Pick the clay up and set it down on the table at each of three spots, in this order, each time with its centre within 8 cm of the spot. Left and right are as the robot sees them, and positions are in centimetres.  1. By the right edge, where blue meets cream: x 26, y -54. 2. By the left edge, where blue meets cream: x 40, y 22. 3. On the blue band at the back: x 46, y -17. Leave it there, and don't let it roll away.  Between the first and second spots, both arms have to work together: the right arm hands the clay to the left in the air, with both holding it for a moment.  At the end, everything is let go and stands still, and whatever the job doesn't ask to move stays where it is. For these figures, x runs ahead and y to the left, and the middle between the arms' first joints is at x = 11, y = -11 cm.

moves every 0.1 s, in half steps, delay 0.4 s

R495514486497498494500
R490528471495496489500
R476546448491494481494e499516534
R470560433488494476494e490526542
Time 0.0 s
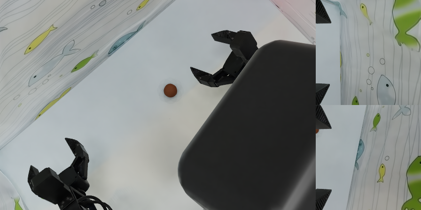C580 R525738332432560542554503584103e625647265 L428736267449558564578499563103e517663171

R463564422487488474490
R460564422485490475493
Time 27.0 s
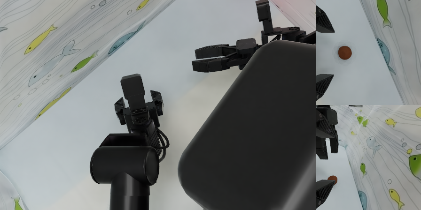C580 R520730323404526495518579558078e627651288 L485753304488585551597500523077e486670193

hold
hold
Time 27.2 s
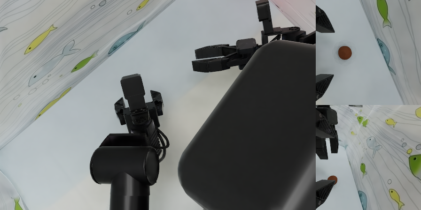C580 R520730323404526495518579558078e627651288 L485753304488585551597500523077e486670193

hold
hold
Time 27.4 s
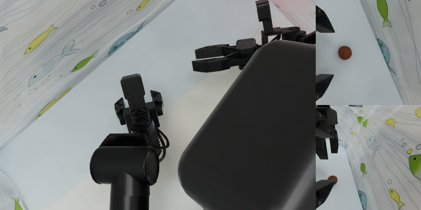C580 R520730323404526495518579558078e627651288 L485753304488585551597500523077e486670193

hold
hold
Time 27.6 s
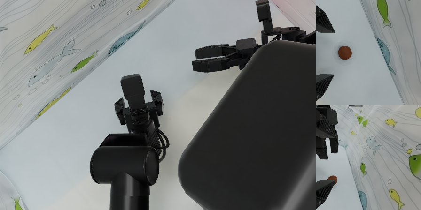C580 R520730323404526495518579558078e627651288 L485753304488585551597500523077e486670193

done
